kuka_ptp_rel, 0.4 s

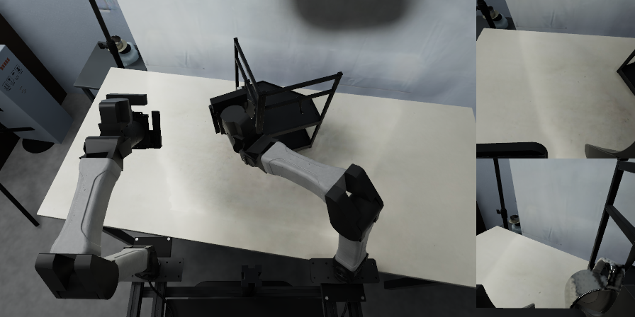R joints 47 108 83 9 26 5, 431 64 243, 91 32 -25, 34 -94 4, 48. L joints 0 73 72 -41 0 1, 338 291 248, 73 -1 -68, -2 -100 0, 73. Camera -96 7 952, 46 2 -89, 1 -100 -2

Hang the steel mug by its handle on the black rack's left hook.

R: PTP_REL {A1 1.79, A2 -5.48, A3 -4.34, A4 -1.74, A5 1.97, A6 0.73}
R: GRIP(47.8)
